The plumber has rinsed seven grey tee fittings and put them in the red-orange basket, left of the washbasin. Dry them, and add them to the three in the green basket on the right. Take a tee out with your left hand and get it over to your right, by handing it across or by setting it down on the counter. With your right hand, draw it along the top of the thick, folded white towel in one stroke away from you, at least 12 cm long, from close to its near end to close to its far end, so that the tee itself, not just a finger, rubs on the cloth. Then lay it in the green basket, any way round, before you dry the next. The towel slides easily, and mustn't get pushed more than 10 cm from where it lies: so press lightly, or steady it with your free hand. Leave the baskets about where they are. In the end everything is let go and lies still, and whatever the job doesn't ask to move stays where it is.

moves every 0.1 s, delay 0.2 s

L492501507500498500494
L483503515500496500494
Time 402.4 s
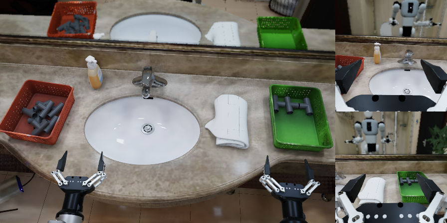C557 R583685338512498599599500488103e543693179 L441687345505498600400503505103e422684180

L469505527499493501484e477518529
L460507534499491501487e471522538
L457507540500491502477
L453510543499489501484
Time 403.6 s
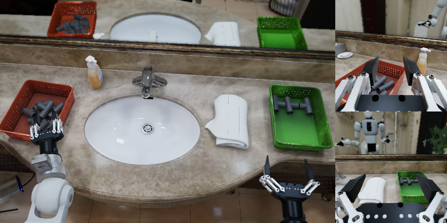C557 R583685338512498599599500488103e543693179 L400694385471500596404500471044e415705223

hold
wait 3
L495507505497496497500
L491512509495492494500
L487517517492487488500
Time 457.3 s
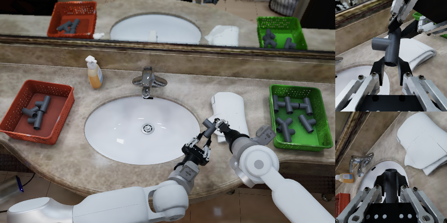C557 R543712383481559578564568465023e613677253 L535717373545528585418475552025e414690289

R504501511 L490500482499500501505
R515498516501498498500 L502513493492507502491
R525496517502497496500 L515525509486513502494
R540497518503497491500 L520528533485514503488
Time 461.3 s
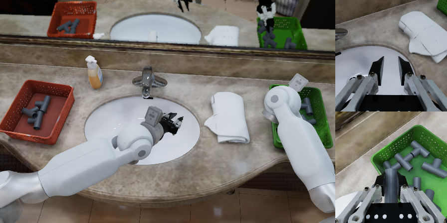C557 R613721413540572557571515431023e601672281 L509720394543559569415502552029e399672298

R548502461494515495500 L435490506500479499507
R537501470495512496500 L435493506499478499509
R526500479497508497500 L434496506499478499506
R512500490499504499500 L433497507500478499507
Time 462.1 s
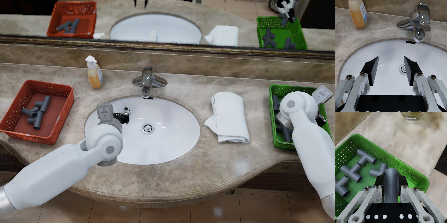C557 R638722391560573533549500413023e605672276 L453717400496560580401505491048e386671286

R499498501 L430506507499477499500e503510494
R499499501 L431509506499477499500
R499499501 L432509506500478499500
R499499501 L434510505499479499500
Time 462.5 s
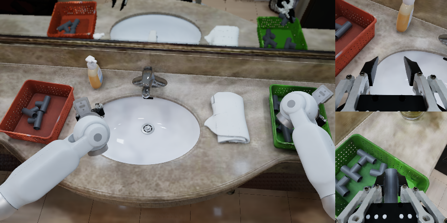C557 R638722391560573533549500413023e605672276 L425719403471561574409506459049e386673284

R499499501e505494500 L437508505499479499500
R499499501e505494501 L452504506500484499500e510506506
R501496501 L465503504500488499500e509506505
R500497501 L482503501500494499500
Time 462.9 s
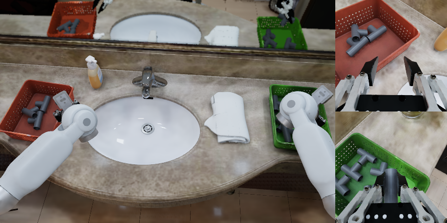C557 R638723391559573533549500413023e605671276 L400723406452562562424506435049e387674285

R499498501 L494500501
R499499501 L499497502
R499499501 L499497501
L499497501
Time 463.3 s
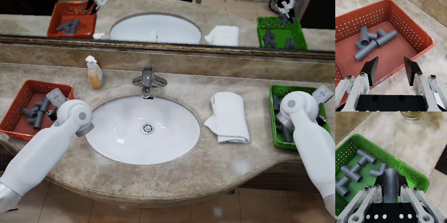C557 R638722391560573534549500413023e606671276 L394724407448563558429506430049e389675286

L499497501
L499498501
L499498501
L500498501
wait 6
R502512501500500500490 L488501499500495500500
R503524502 L477503498499491500500
R505539501 L457507495499484499500
R504547501 L444510493499479499500
R504543499 L451526495499483500500
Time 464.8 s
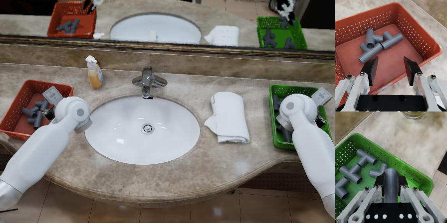C557 R640729393560572535549502413023e604672276 L385725406442563551438507422049e391675288

R503536499 L466540498499489500500
R501521500499500500524 L477541500498494500500e517510507
R500510498499500500524 L481530503498498500500e514508506
R499503499500500500519 L485521504
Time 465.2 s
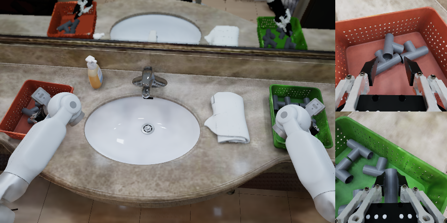C557 R641741393560572534549501413025e602674277 L371735407435564541452507412049e395676291

R499502499499500500506 L485516502
R494495496 L491508502500499501460
R489488494 L496504500500499501460
R487472494e504504491 L500502501500500500462
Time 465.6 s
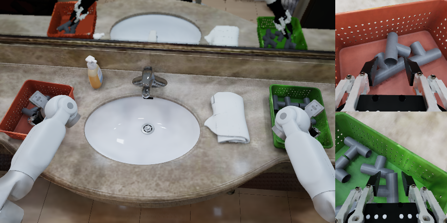C557 R641742392560573533549500413046e601674277 L365743409434564539454506411038e399677293

R489460493e506502491 L500501501500501500478
R491453496 L502490498499501500478
R492453496 L504479496499500500478
R494462498 L508458495501501500490
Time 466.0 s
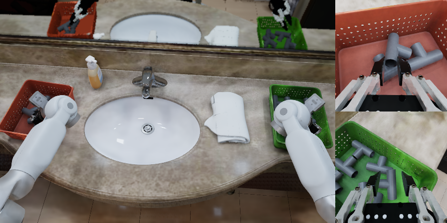C557 R637730390560573533549499413046e603674275 L365743409434564539454506412023e399677293

R496472500 L512445494
R498487500 L524450496508513504490
R500496500 L537463498514524507490e466504450
L542485493514528509490e466504442
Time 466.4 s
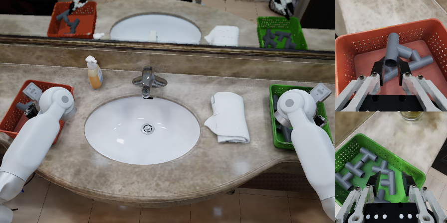C557 R634717389560573534549500413046e605672275 L368726406434563542451507413023e392675288

L543492495515529508490
Re506494499 L539498494515528509490
Re507493499 L538499493514528509490
R502498500 L537502492512527508490
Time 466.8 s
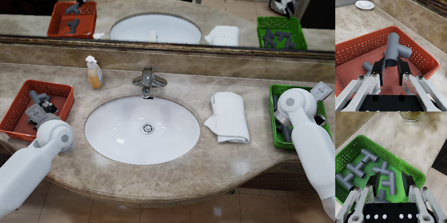C557 R634717389559573534549500413046e605672275 L382717405452542577421517441023e378674269

L531500493512524508490
L523503494509518506490
L515505494506513505490
L505503497503506503490e499501493
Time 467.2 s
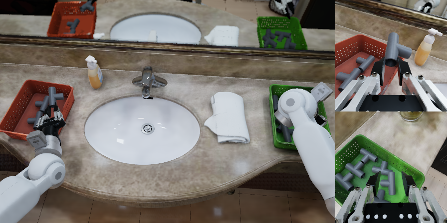C557 R634717389560573533549500413046e607670275 L398715403483519597403516480023e370667257

Re503496500 L500504498e501503496
Re503496500
hold
hold
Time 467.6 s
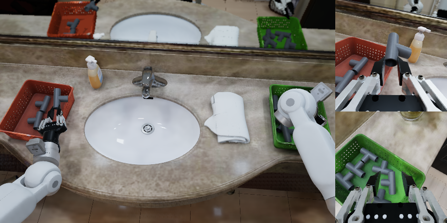C557 R634717389559573533549500413046e607670275 L399716402488516598402514486023e369667255

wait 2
R492499498502499502500 L512501498500503501490
R484497496503498505500 L524500496500506502490
R472496491503497509500 L545501492500510504490
R466494488504496512500 L557501490500513505490
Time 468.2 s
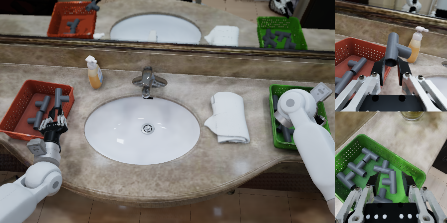C557 R632716389558574535550502413046e608669274 L402715401490515598402513488023e369667255

R457493486506495515500 L567501489500515505490
R453492484506494516500 L569498489500516505490
R450492484507494516500 L570498489500516505490e508512500
R450492483507494516500e514499475 L569497489500516506490e510515501
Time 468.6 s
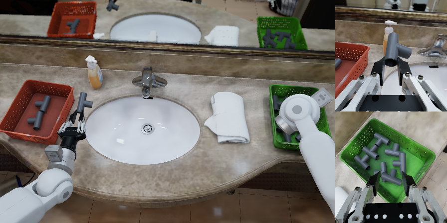C557 R616714385540580544553519417046e611671267 L425716397508515599400505507023e370669255

R450493482506494517500e515497475 L568499488500515505490
R453491482506494516500 L568498488501516505490
R452491483506494516500 L570498488500516505490
R451493482506494516500 L568498489500515506490
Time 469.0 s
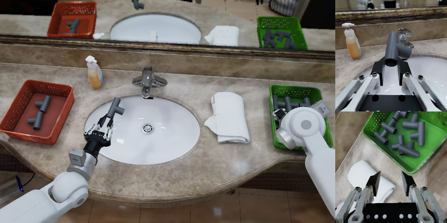C557 R594710380516582556553541425046e615672257 L454715391529516594405496530023e374674257

R451493482506494517500 L570496489501516506490
R450494481506494517500 L569497488501516505490e519517514
R452494482506495516500 L568497489500516505490e521518515
R451495481506494516500 L567498489500515505490
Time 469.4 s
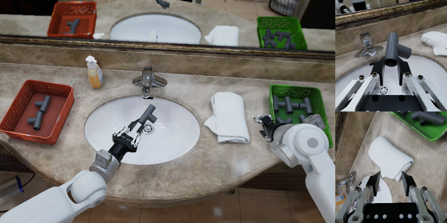C557 R572706375491576564547560435046e616675248 L482715384548519585415487551023e379678263

R455499488505495514500 L566496491501515506490
R462505494503496512500 L567499489500516506490
R475509502501498507500 L563498491501515506490
R488512507 L559499492501514506490e529510525
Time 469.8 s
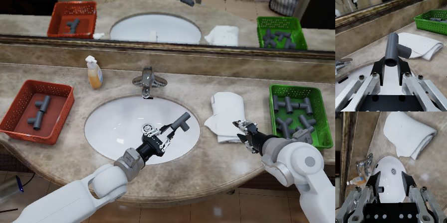C557 R553703370471566570537575445046e614679240 L511714378565523572430481569023e389684271

R492513512 L545500493500510504490e524509518
R492513514 L531500497500507502490
R492515516 L514502499500503502490
R491515517 L503501501
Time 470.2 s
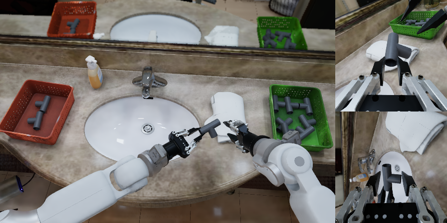C557 R548707374468564570535577446046e610683242 L532713373575527560445476580023e399688279

R491515515
R491513514
R495508508500500500460
R497503504500500500460
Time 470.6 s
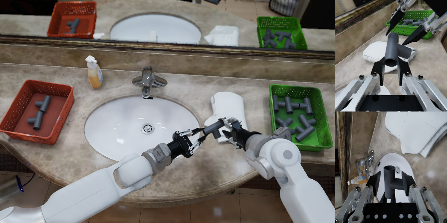C557 R545713380468564570535577446046e607686247 L534714373576528559446475581023e400688281

R499501501500500500465
R500502500500500500479
R500502500500500500479
R500502500499500500479
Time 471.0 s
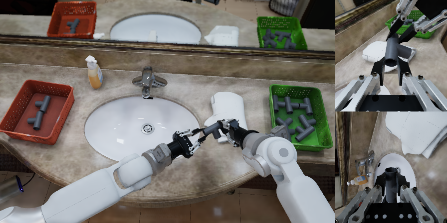C557 R544714382468564570535577446022e605687248 L534714373576528559447475581023e400688281

R500503500
R500502500
R500503499
R500503499
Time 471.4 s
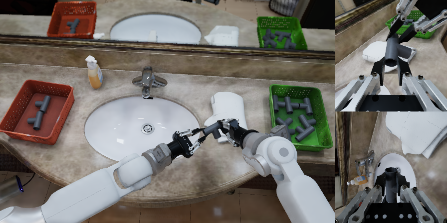C557 R544714382468564570535577446022e605687248 L534714373576528559446475581023e400688281

R500502500
R500502500
R500503499
R500503499
R500503499
R500503499500500500504 L500500499500500500522
R500503499 L499500499500500500522
R506504504 L492498493500501501518
R511503510 L485498488500501502505
R522506515501499494500 L502512502499504508490
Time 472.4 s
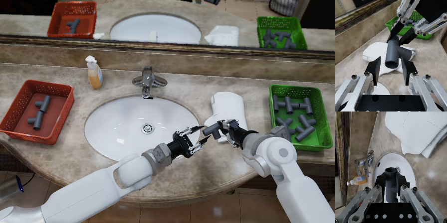C557 R545715382468564570535577446022e605686248 L534713373576528559447475581040e400687282

R530508517503498489500 L524527517499508513494
R534512517504496483500 L534533531500509516488
R536515516504495479500 L533540536499508518488
R536515516505494478500 L534540537499508518488
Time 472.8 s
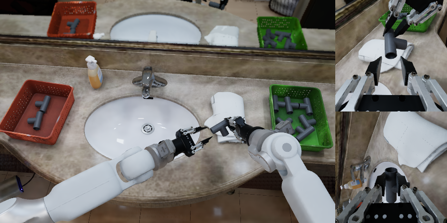C557 R554718387473566570545573449022e607684250 L539718375577537552457468585035e404685288

R536515515505494478500 L532541537500508518488
R529520513503496482500e500498504 L519542528500505513488
R521524512502497487500e496502504 L508541518499503508488
R507523507501498495500 L497539508498501505491
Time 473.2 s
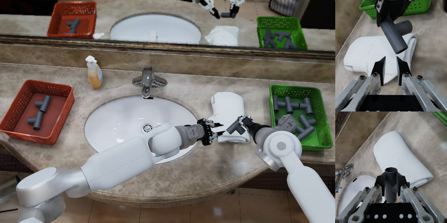C557 R568724392488568573570558458022e610680253 L555732387573553543477459588019e424679304

R502520504 L496530503499499502495
R500514504 L496518500
R499512503 L498512497
R499505519 L497510497
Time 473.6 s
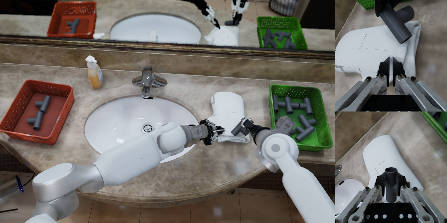C557 R572732395492567574575553460022e609681255 L556743391571556542480458589007e431679307

R499502534 L497510497
R499498543 L497510497
R500497544 L497509497
R500497544 L496509496
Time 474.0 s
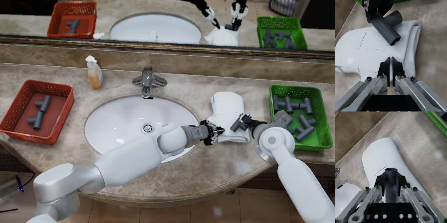C557 R572734404492567573575553460022e605682262 L556743391571556542480458589006e432679306

R500495544 L496509496
R500502543 L497509496
R500508542 L497510496
R500512540 L497510496
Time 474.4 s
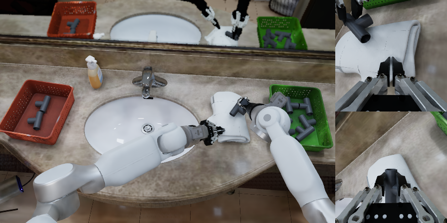C557 R573733421492567574575553460022e597679277 L556743391571556542480458589006e432679306

R499510540 L497510496
R500510539 L497510496
R501509538 L497510496e499497502
R502502524 L498504498e499495504
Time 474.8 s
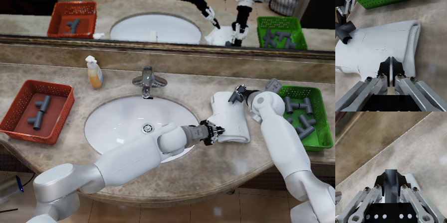C557 R573736438491566574575554461022e586673292 L556743391571556543480458589006e432679307

R502495510 L500499499
R502484503 L500488499
R499474501 L500477499
R512469487498503497500 L490459496
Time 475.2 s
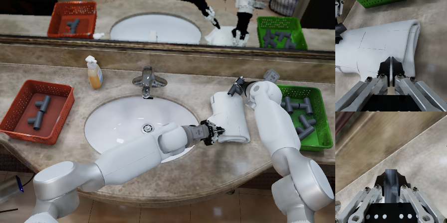C557 R574736446492568573575552460022e577664302 L556743391570558542480459589006e431678308

R526472472494507494500 L482444492
R537479459492509493500 L461452496500496498508
R541485452491510491500e536506475 L449464498499492496508
R545493448490511490500e533503476 L437478503498489497513
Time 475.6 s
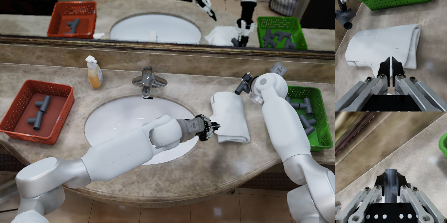C557 R581726438502573568574544450022e586667296 L548730389569559542479460589007e421674308

R546496449489511489500 L438481503497489497509
R544500449489511490500 L438480505497489496513
R545500449489511490500 L436482506497489496509
R544503450490511491500 L435484507497488497512
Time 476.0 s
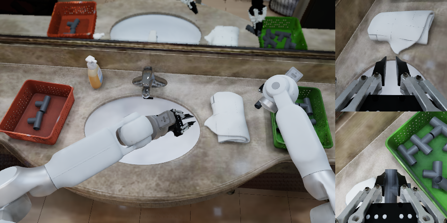C557 R599724416523582553569524432022e597669287 L522722391563559550464466587020e402672300

R542504454491510491500 L435485507498488497508
R532504465492508493500e516493490 L435487506498489497510
R523503475494506495500e514489495 L434490506497488497507
R513498488497502497500 L434492508497488497508
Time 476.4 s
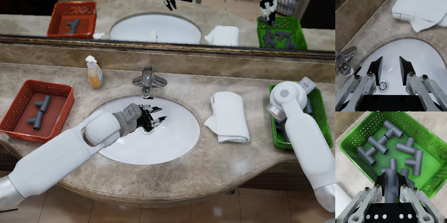C557 R615726396540585535559505420022e602670281 L494718395556560557448472581034e387668290

R505498497 L433494508497488497505
R501498501 L432496508497488497506
Re506490501 L431498509498488498500
Re508488501 L431501509497488498500
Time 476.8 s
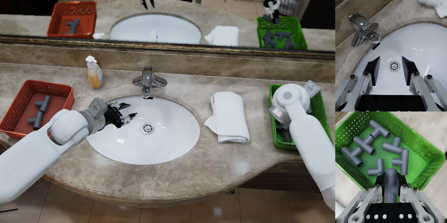C557 R620726391544585530557500418022e606667280 L467717398548562562434479572042e376663280

R503497500 L431502508497487497500
R502498500 L430502509497487497500e486483485
L430504508497488498500e489484488
Re505491501 L429505509497488498500
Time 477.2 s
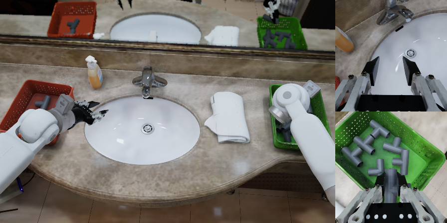C557 R620726391544585530557500418022e608664280 L439719402539564566422486560045e370658272

Re506489501 L430506509497487498500
R503496501 L432507508497488498500
R501497501 L436505508498489498500
L449503507499491498500
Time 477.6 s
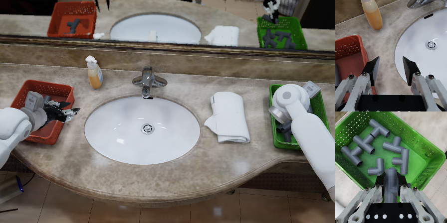C557 R620726391544585530557500418022e609662280 L411722406530567569412491547045e366653269

L464501506499493499500
Re504492501 L483498505500497499500
Re504493501 L496495504
R502498501 L501494504
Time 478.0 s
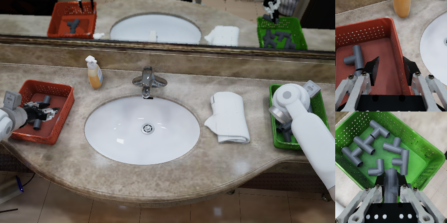C557 R619726391544585530557500418022e609661280 L393726408523569569407494537045e366652268

L502494503
L502495503
L502495503
L501495503
L501495503
L501495503
L501495503
L501495503
L501496502
L501497502
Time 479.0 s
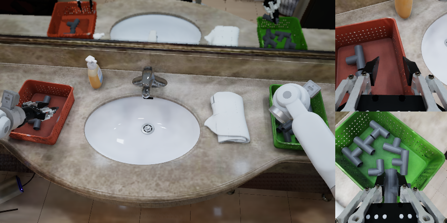C557 R620726391544585530557500418022e610660280 L392725408523568569407494537045e366652268

L501498501
L501498501
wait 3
R501509501500500500490 L490500500499498500500
R503519502 L481502498499496499500
R504531501 L462505496498492499500
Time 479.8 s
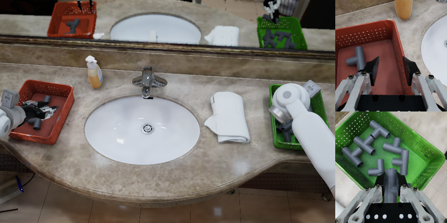C557 R620726391544585530557500418022e610660281 L392724408523568570407494537045e366652268

R505538500 L449508493497490499500
R504534499 L448520494496490499500
R504528498 L454531495496491498500
R503515499500501500525 L476542499498495499500
